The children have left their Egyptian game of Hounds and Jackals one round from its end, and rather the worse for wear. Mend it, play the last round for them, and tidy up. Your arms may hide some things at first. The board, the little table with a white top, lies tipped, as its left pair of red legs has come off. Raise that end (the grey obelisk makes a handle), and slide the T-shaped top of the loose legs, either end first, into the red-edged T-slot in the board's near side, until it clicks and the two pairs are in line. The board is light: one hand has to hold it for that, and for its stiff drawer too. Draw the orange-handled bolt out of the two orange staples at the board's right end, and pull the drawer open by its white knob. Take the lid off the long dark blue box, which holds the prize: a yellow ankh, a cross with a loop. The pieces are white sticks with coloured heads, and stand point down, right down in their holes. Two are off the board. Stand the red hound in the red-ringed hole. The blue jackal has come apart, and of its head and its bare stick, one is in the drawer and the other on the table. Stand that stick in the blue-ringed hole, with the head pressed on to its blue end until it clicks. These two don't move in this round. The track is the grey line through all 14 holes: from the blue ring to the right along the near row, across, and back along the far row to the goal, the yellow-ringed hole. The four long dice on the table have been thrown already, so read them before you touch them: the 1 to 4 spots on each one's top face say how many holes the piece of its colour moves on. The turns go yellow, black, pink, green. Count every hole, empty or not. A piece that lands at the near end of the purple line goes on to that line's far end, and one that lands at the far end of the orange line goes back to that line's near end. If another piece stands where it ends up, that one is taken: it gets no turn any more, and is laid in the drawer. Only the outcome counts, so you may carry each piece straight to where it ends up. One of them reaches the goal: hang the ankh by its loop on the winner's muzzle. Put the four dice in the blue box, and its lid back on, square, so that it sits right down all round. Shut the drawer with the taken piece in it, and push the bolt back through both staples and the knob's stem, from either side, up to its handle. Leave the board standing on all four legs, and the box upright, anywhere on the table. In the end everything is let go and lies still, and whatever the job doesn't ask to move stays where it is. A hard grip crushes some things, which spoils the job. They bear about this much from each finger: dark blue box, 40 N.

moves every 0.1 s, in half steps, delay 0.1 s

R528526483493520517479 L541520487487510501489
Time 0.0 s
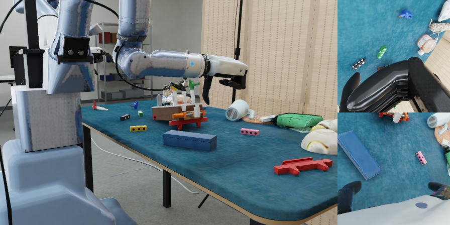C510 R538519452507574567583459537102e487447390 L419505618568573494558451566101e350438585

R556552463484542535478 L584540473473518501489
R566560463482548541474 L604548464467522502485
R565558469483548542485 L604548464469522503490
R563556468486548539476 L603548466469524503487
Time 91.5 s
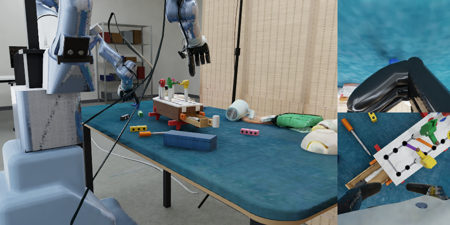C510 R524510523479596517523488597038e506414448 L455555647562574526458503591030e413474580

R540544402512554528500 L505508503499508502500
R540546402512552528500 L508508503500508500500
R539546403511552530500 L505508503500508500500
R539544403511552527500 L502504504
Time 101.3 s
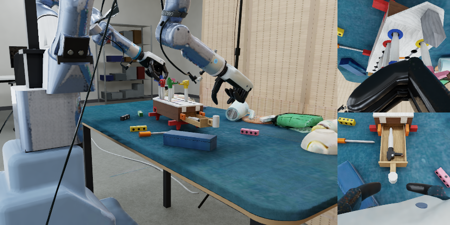C510 R542529480472576558590500544039e509431425 L491519569546575453567505574015e413449590

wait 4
L500502500500500500519
L500502500500500500519
L500500500500500500515
L500500500500500500505
hold
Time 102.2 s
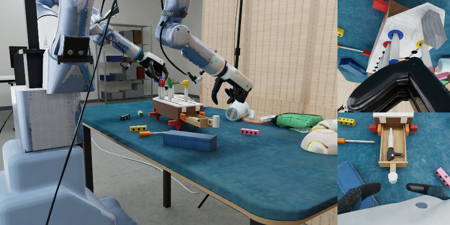C510 R542529480472576558590500544039e510431425 L491519569546575453567505574023e413449590

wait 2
R492526512 L488470514
R483554522 L478440526501500498500
R479554524 L486448556506500473508
R488540518 L495476572510500454508
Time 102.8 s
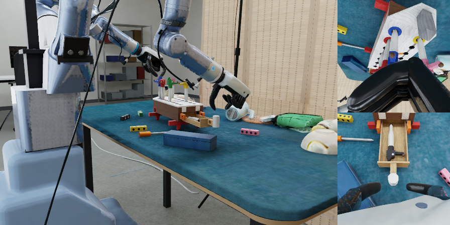C510 R540535482472577558590500544039e510437427 L489511573550573453567501574024e408446592

R498518511 L490506578510504454510
R498506503 L498512571510508454508
L493530556503522478507
L492542536493534500505
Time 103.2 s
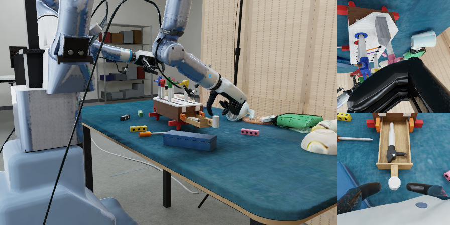C510 R539539484472577558590500544039e511441428 L488511588570555454566477572032e389454595

L491550528488544521500
L486562517485552536500
L497556498493542532500
L504554483503528521500
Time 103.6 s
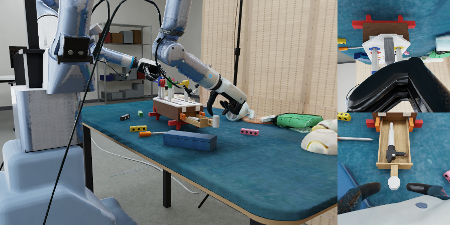C510 R539539484472577558590500544039e511441428 L487521593546554430585494552033e385446596

L508530474499516509500
L503514488502506504500
L504502498
L502500497
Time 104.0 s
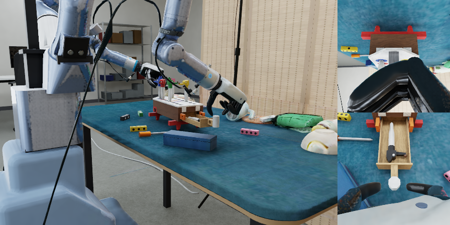C510 R539539484472576558590500544039e511441428 L488527590536557426590500544033e389447596

hold
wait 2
R499510504 L506506487
R496522509 L510512478
R494528513 L513516470
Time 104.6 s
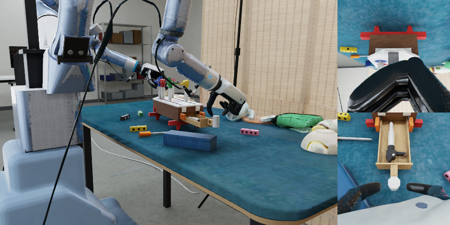C510 R539540485472577558590500544039e511442429 L488528589536558427590500543033e390448596

R494528513500502500500 L515514474
R497516508 L511508483
R499506504 L506500495
R502500501501500498460 L502498501501502498464
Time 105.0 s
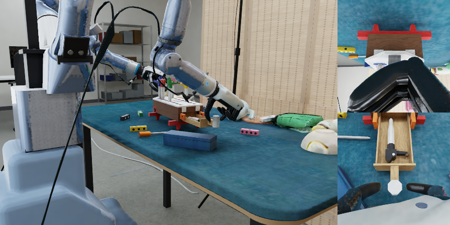C510 R538544486472577558590500543039e511447430 L490530585536557426590500543033e391451595

R502500501501500498460 L502498501501502498464
R500502500500500500485 L500498500501500498487
R500500500500498500485 L500500500500500500486
R500500500500498500485 L502500501500500500486
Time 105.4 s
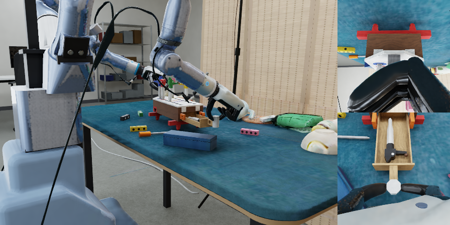C510 R538544486473576559590499543020e511447430 L490530585536557426590500543018e391451595

L500500500
hold
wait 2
R488500525
R475500551
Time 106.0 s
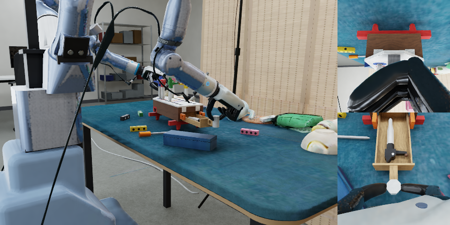C510 R538544487473577558590499543020e511447431 L490530585536557426590500543018e391451595

R464500570
R463500572
R463500572
R462500571
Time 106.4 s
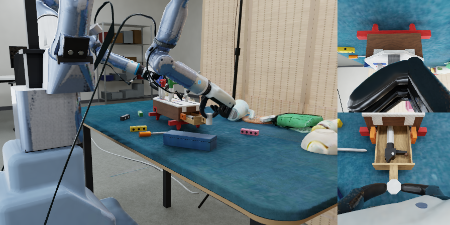C510 R533544498473577558590499543020e511450438 L490530585536557426590500543018e391451595

R463500569
R464502567
R470502555
R476502542
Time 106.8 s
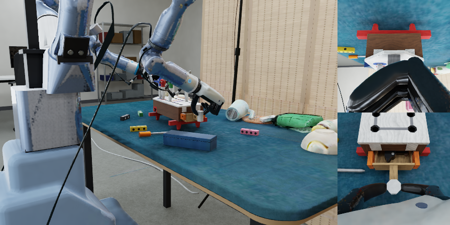C510 R527544510473577558590499543020e510453446 L490530585536557426590500543018e391451595

R485502521
R492502509
R495502504
R495502504
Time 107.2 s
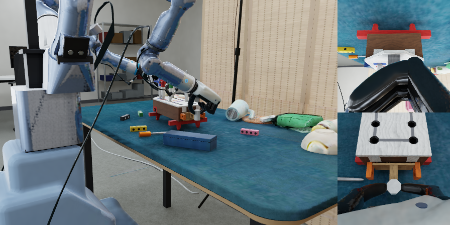C510 R526544514473577558590499543020e510454449 L490530585536557426590500543018e391451595

R494502501
R496502499
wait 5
R497500501500500500528
R497500501500500500528
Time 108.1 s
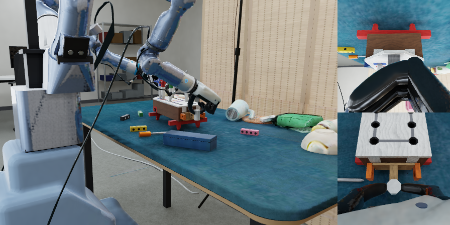C510 R525544514473577558590499543020e510455449 L490530585536557426590500543018e391451595

R497500501500500500519
R510496500499502497506
R510496500
R508498498
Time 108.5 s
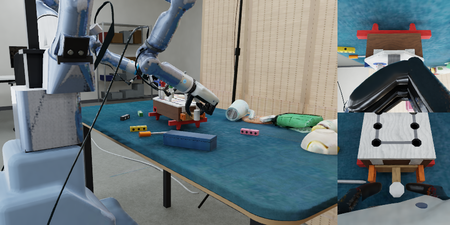C510 R524545515472576558590500543037e510455449 L490530585536557426590500543018e391451595

R506498499
R507468486498498499500
R512438472
R494446474492482483500
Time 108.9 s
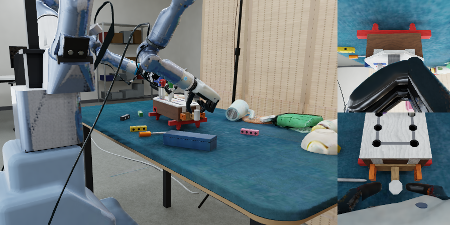C510 R525541513472577558590500544037e510452449 L490530585536557426590500543018e391451595

R470468484487464469500
R446488490483454464500
R442492492481452460500
R438494494481452460500
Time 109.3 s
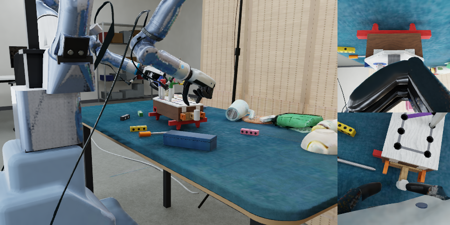C510 R520534510479588543574486566037e511448448 L490530585536557426590500543018e391451595

R438494494483452462500
R438496494483450462496
R438498494482450463500
R435506489483450462500
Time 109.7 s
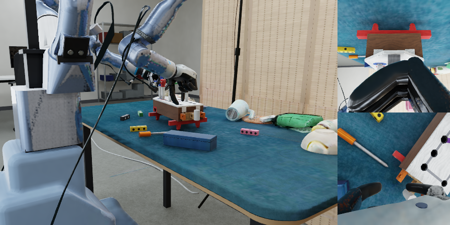C510 R508532509495597525541479589037e510451454 L490530585536557426590500543018e391451595

R432514485483450462500
R425534478484450463500
R425544475486448464500
R419556469488448465500
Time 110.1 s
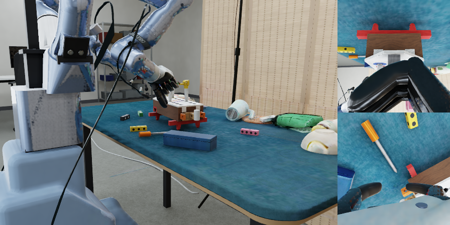C510 R495536505517597516500484599037e506457459 L490530585536557426590500543018e391451595

R419558469489446463500
R425560471488452468500
R435556475489460473500
R461550486495478487500
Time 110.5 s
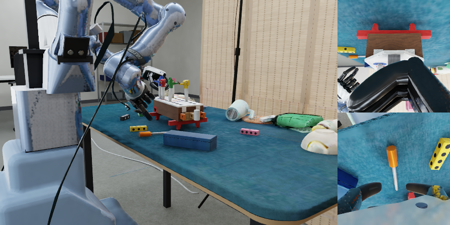C510 R481547500537591517463497593037e501469462 L490530585536557426590500543018e391451595

R483546493498492499500
R498526499
R499512497
hold
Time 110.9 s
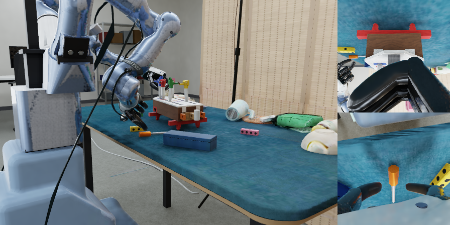C510 R478553499538590519457500590037e498474462 L490530585536557426590500543018e391451595

R497502498
R497502498
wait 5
R500512500
R498524499
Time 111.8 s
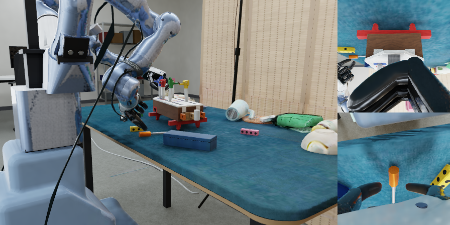C510 R478554499538591518457500590037e497475461 L490530585536557426590500543018e391451595

R499530497
R498530499
R500518500e505506479
R502506501e511496481
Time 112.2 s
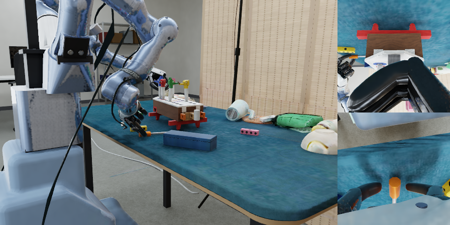C510 R477560498538591518457500590037e496478459 L490530585536557426590500543018e391451595

R505498503500500500464
R506498502499500497464
R503498502501500498489
R503498502500500500488
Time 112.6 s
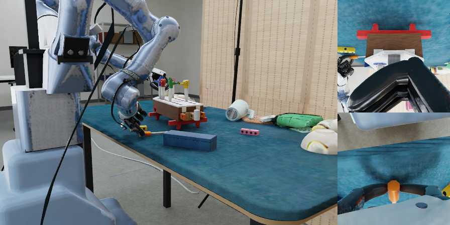C510 R477560498538591518457501590016e497477457 L490530585536557426590500543018e391451595

R502498504500500500488
hold
hold
hold
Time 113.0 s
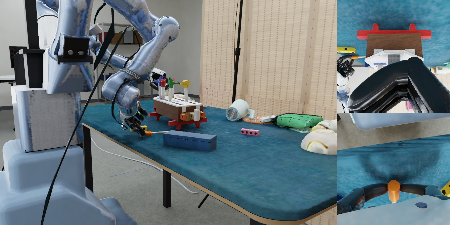C510 R478560498538591518457500590016e497477458 L490530585536557426590500543018e391451595

hold
R500468500
R503436499502500497490
R513436506505500496490
R520454509503500495490
R515476506
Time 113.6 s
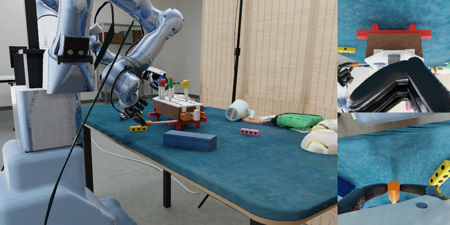C510 R479550499540590519457500590016e500472459 L490530585536557426590500543018e391451595

R504492501
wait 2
R503500499501500498490
R504502501502502497490
R508502503
